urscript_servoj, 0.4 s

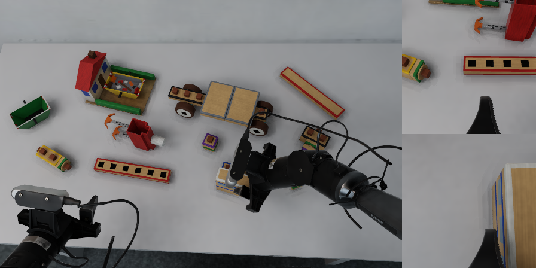R joints 36 90 -46 35 30 -64, 238 -52 82, 16 47 -87, 95 -30 1, 49. L joints -3 21 -20 -6 43 9, 171 274 172, 75 -11 -65, -17 -99 -3, 56. Camera 1 -6 849, 41 6 -91, 1 -100 -6
servoj([0.6234, 1.5742, -0.8015, 0.6144, 0.5214, -1.1159]) # right
rq_move(130) # right
servoj([-0.0484, 0.3730, -0.3413, -0.1093, 0.7438, 0.1531]) # left
rq_move(111) # left

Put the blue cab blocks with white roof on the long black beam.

servoj([0.6374, 1.6267, -0.7976, 0.6595, 0.4769, -1.1721]) # right
rq_move(129) # right
rq_move(110) # left
